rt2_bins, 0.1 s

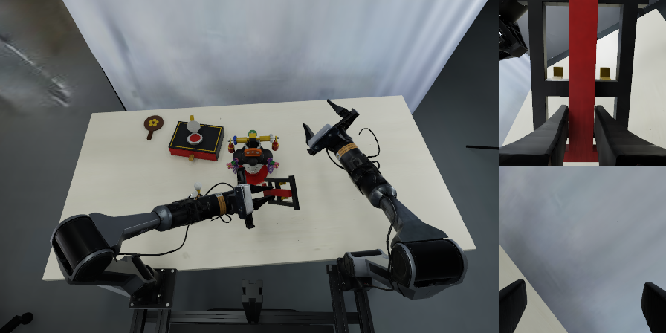R 373 -212 322, 94 34 -6, 27 -65 71, 87. L 187 -59 229, 30 -93 -22, -81 -12 -57, 18. Camera -161 4 934, 53 -2 -85, -5 -100 -1

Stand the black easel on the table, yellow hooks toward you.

0 128 134 131 124 124 135 32 133 130 136 124 119 128 248
